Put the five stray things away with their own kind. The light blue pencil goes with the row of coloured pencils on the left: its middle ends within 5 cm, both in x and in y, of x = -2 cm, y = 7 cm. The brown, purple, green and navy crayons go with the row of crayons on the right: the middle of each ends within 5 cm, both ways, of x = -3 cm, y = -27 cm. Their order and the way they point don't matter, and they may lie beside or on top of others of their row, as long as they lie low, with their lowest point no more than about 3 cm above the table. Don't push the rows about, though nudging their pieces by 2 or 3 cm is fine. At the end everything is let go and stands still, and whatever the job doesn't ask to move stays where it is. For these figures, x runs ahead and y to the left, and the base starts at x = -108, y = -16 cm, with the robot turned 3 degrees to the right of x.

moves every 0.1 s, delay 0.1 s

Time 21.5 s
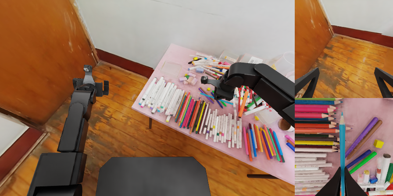C561 R579641326501600499540501592006e617573264 L432632345488552585599516504099e430609226

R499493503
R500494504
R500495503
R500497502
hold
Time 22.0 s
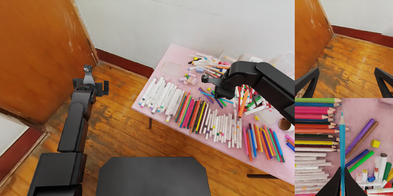C561 R578639327500600500540500592006e618573264 L432632345488552585599516504099e430609226

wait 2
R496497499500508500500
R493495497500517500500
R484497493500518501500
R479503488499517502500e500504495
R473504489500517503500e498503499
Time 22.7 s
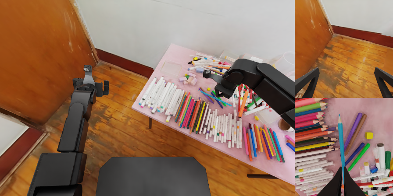C561 R577637327501600501562499579002e618575261 L432632345488552585599516504099e430609226

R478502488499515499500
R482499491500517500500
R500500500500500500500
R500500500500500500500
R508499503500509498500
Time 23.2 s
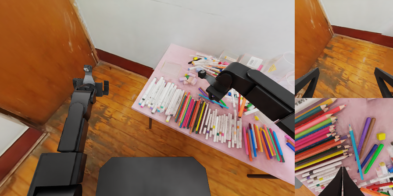C561 R570637324501600500576499565001e617577260 L432632345488552585599516504099e430609226

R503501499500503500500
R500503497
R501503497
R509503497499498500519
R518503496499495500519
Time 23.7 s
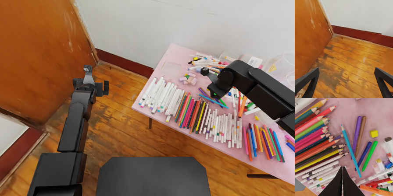C561 R572636325501600501578498563004e617576261 L432632345488552585599516504099e430609226

R526504496499490500512e518476502
R529507497498485499500e518471506
R526512499498483497500
R515515501498487499500
R510516498498491499500
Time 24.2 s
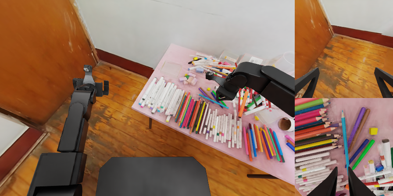C561 R580638324499600501559500581018e623568262 L432632345488552585599516504099e430609226

R508513500499496499500
R505510502e499495508
R503510502499500498500e498495509
R503510501
R504510501500500499500
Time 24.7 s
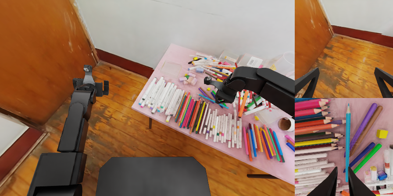C561 R581643324499600500553501585018e623566264 L432632345488552585599516504099e430609226

R503510500
R501509499499499499500
R501507499
R500506499
R499504500
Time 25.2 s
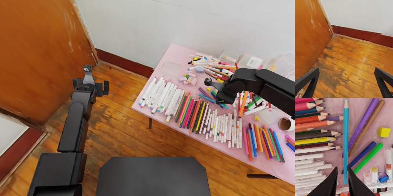C561 R582645324500600500553500585018e622566265 L432632345488552585599516504099e430609226

R499504500
R499504500
R499503500
hold
hold
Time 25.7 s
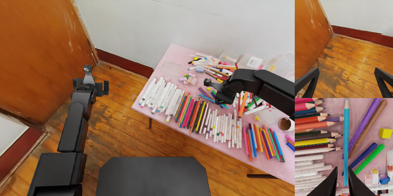C561 R582646324500600499553500585018e622567265 L432632345488552585599516504099e430609226

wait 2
R500503500
R500506500
R500506500
R500506499
R501507499
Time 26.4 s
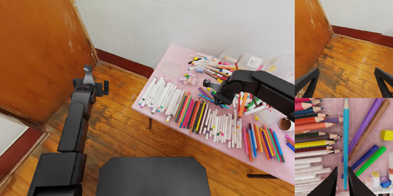C561 R582648324500600500552500585018e621567265 L432632345488552585599516504099e430609226

R501507498
R500507498
R500507499
R500507498
R501505497
